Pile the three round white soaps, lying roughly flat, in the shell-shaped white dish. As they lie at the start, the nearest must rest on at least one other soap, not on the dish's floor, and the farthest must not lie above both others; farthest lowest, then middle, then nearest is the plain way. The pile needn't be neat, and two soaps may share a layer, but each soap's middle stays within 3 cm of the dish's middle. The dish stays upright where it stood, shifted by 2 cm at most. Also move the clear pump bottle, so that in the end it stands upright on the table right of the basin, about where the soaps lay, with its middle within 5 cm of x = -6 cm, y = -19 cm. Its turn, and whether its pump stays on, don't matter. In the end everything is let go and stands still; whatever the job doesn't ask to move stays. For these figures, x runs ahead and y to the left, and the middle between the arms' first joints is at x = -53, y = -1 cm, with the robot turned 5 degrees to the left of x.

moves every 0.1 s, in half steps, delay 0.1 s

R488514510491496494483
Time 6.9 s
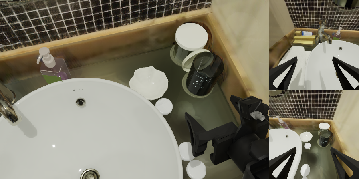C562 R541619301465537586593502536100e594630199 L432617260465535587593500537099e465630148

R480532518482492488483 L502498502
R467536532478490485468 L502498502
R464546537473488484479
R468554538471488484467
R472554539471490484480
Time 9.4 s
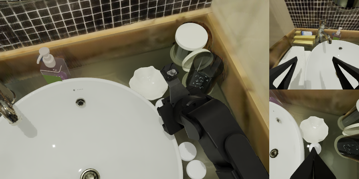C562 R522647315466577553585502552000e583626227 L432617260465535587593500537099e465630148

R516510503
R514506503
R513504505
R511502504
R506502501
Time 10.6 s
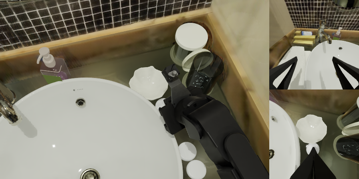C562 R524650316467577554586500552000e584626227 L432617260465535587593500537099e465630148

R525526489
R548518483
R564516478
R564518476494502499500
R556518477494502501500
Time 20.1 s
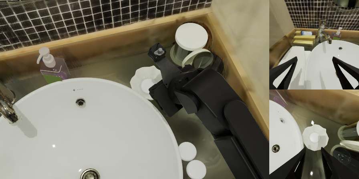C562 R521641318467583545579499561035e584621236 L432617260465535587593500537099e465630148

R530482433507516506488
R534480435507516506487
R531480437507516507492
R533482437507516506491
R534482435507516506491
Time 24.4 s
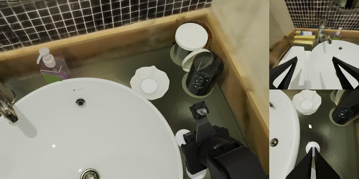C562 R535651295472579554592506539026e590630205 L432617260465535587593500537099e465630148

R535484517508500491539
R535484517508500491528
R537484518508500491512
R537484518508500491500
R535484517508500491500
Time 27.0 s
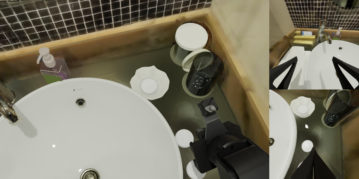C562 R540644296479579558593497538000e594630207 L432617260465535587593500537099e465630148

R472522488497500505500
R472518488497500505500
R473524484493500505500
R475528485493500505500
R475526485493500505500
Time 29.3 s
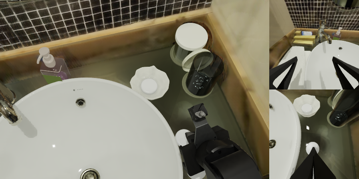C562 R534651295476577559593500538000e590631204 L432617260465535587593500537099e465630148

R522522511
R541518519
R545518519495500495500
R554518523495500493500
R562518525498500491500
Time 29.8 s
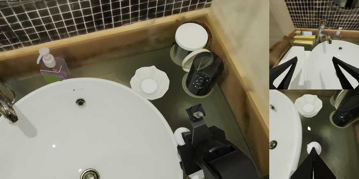C562 R533651296471576558592505539000e590631204 L432617260465535587593500537099e465630148

R566518526498502489500
R562498519498502487500
R551476512498502487500
R544476513502502488533
R539478520506502491533
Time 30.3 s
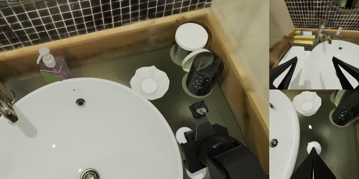C562 R535651296472579555592505539007e590630205 L432617260465535587593500537099e465630148

R537484520506500491540
R534486521508500491539
R534488521508500491528
R535488519506500491512
R535488519506500491500
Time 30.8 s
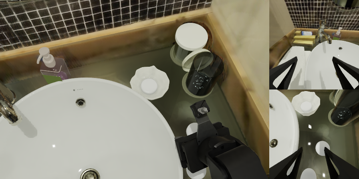C562 R535651296473579555592505538064e591630205 L432617260465535587593500537099e465630148

R537488520506500491500
R537488520506500491500
R531492517506500491500
R518492510503500495500
R507494504
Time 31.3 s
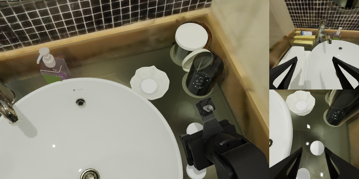C562 R540651298476579556592501538064e593630206 L432617260465535587593500537099e465630148

R503492505
R503494505
R502496502
R500496502
hold
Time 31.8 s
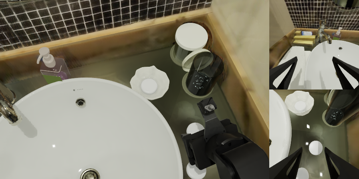C562 R540650298476579556592500538064e594630207 L432617260465535587593500537099e465630148

hold
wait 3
R505506503
R511514508
R511522506
R506526501
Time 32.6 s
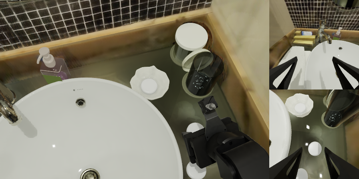C562 R541650299476578558592500538064e594629207 L432617260465535587593500537099e465630148

R504532499
R503532496
R503530495496502501495
R503526495496500501495
R504524493494500499472
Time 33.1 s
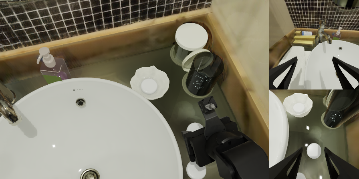C562 R541652300475577559592500539060e595629207 L432617260465535587593500537099e465630148

R504522493494502499475
R506522493494502499487
R504522493494500499493
R503500495498500500493
R503478496500502502493
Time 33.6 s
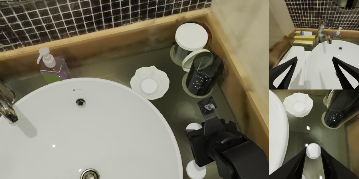C562 R541652300475577559592500539042e595629208 L432617260465535587593500537099e465630148

R498434502504502503490
R492398509509500504490
R469404530513500507504
R452426554511502504500
R444456552
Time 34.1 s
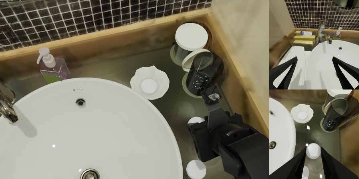C562 R540637305477576561593499537042e592628214 L432617260465535587593500537099e465630148

R430486543497500504490
R426508540491500502490
R415512538491500504504
R399504534493500507500
R390508529490498508500
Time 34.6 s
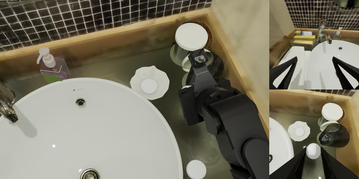C562 R533635319482577562594495533042e584625229 L432617260465535587593500537099e465630148

R392510529490498508490
R403508525491498506490
R414508509491496506504
R420516500493496507500
R423522497495496505500
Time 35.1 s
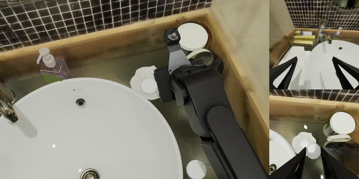C562 R524636329483579559595497531042e574621238 L432617260465535587593500537099e465630148

R424524493495494505490e463490513
R428514485494494507490e469492510
R438512481494492507504
R456514485497496505500
R458516483497496505500
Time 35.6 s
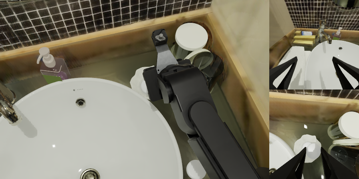C562 R519641331484579559595497531042e572619241 L432617260465535587593500537099e465630148

R459516481497496505490
R457514481496494507490
R457514479496494507504
R459516479494496507500
R461512480495496505500e486500499
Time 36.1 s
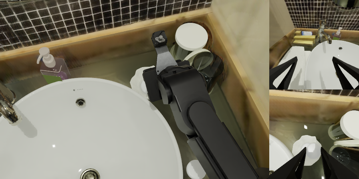C562 R519642332483579559595497531042e572619241 L432617260465535587593500537099e465630148

R459508481497496505490e486500499
R463504482497494504490
R467504483497496505504
R466504485497498505500
R467504483497498505500
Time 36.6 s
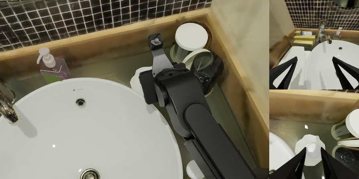C562 R517643331482579558595498532042e572619241 L432617260465535587593500537099e465630148

R476504489497498504490
R476502489497496504504
R476500489
R480500490
R481498492
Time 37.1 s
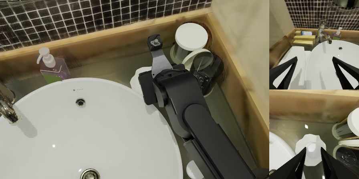C562 R515644330481580558595499532042e572619241 L432617260465535587593500537099e465630148

R489498496500500502490
hold
R500498500500500500504
hold
hold
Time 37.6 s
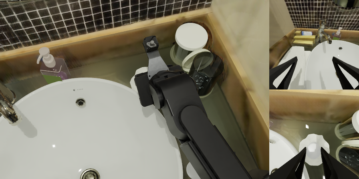C562 R514644329480580557594500533042e571619241 L432617260465535587593500537099e465630148

R502502500500486500500
R502506498498472498500
R521508506499470496490
R538510514499472494490
R551518519500476488500
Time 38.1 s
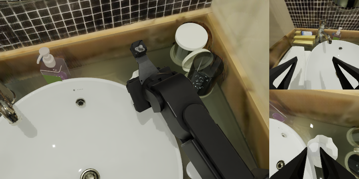C562 R506644325465579550585505552033e572619242 L432617260465535587593500537099e465630148

R563526521501480486505
R563528521498490487505
R500500500500500500500
R500500500500500500500
R506502501
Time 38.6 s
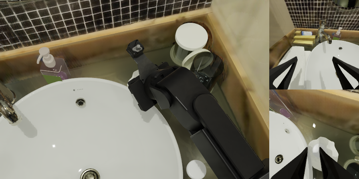C562 R506644326459579546578504562034e576617245 L432617260465535587593500537099e465630148

R512504502
R514502503
R513502505
R513490505506492493500
R515476507508486489500
R521470498506490491509
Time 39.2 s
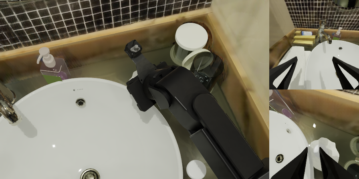C562 R502643324458580543573502568034e576617245 L432617260465535587593500537099e465630148

R531462498505500495509
R550456484509504498519
R564462466508504500514
R574474460506504499508
R588484469509506498500
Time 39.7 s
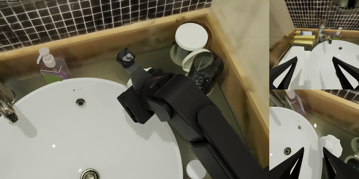C562 R503636312455579541570503571055e579620239 L432617260465535587593500537099e465630148

R597488475513508498500
R601498467511508498500
R598506461509508498500
R595500464511508498500
R593494464511506496500
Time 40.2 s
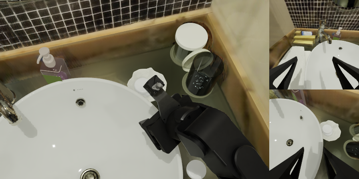C562 R515637300453576546572503569055e591625225 L432617260465535587593500537099e465630148

R594496462511506496505
R594496462511506496505
R590498461509504496500
R588498461511504496500
R588496461511504496500
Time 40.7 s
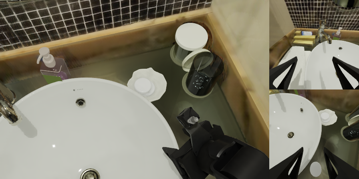C562 R528638287452572550574503567059e603627208 L432617260465535587593500537099e465630148

R584506458507504493500
R577508465507504493500
R561504480508502491500
R548514494504500489500
R536518503504500489500
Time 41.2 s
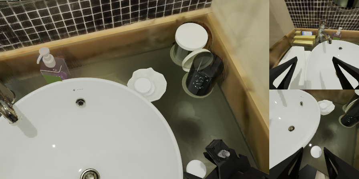C562 R536642277451571551576505565059e611625195 L432617260465535587593500537099e465630148

R536524503502502488500
R534520505503500486500
R532524504501500486500
R529524510500500488500
R525524507500500488500
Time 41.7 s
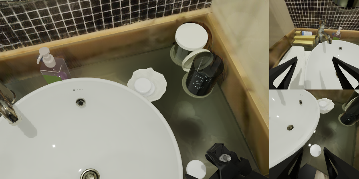C562 R537644276453571552576503565059e612625194 L432617260465535587593500537099e465630148

R525526507500500488500
R523518509500500490500
R523520509500500490500
R519518508502500490500
R521516506500500490500
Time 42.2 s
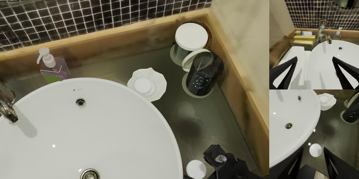C562 R538648276454573551576502565059e612625194 L432617260465535587593500537099e465630148

R519510506502500492500
R519506508501500494500
R521506508502500492500
R520506510501500494500
R521506508501500494500
R521506508501500494500
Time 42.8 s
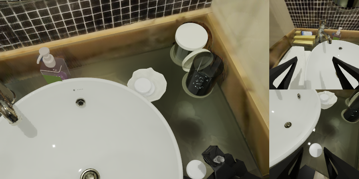C562 R538649276455573551576502565059e612625194 L432617260465535587593500537099e465630148

R519502508501500494500
R515502507
R509500504
R506500501
hold
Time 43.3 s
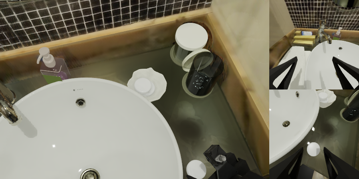C562 R540649277456574551576500565059e613624195 L432617260465535587593500537099e465630148

hold
hold
R500514502
R498526502
R500534500
R496530497
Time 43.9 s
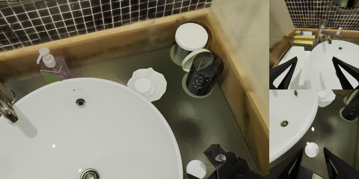C562 R540652278457574552576499564059e613624195 L432617260465535587593500537099e465630148

R495520497
R495514497
R493508496500502502475
R493508494500500502475
R491506494498500502486
